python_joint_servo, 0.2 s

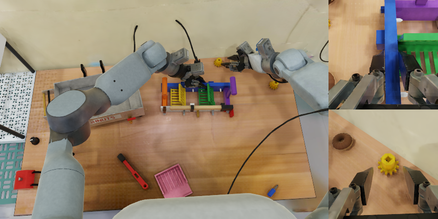R joints 9 41 -70 59 70 -12 -29, 682 -273 57, 52 47 -71, 67 -74 0, 42. L joints -6 -83 61 -43 -41 10 52, 579 -169 48, -3 -70 -71, -100 4 0, 16. Camera 101 26 965, 38 -2 -92, -6 -100 0
right.servo_j([0.155, 0.717, -1.217, 1.035, 1.221, -0.204, -0.501])
right.gripper.move(0.042)
left.servo_j([-0.105, -1.443, 1.060, -0.752, -0.711, 0.180, 0.902])
left.gripper.move(0.016)

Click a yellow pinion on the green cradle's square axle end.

right.servo_j([0.132, 0.777, -1.215, 0.966, 1.226, -0.187, -0.499])
right.gripper.move(0.043)
left.gripper.move(0.000)
